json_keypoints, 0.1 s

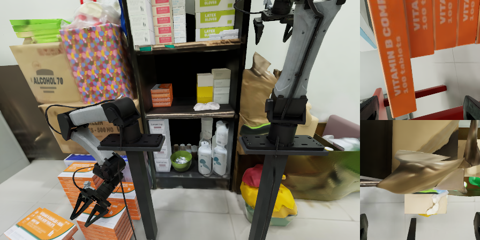R 273 -268 829, 45 1 -89, 3 -100 0, 98. L -106 433 265, -88 36 -31, 27 -16 -95, 75. Camera -409 2 788, 91 14 -39, 12 -99 -6
{"right": {"points": [219.0, -269.3, 936.0, 271.0, -209.1, 828.4, 274.3, -327.3, 828.9]}, "left": {"points": [-1.0, 389.1, 302.5, -93.3, 424.8, 219.5, -119.2, 440.5, 309.8]}}

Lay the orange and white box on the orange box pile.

{"left": {"points": [-1.7, 394.4, 305.2, -99.0, 432.7, 229.4, -121.0, 441.1, 321.9]}}
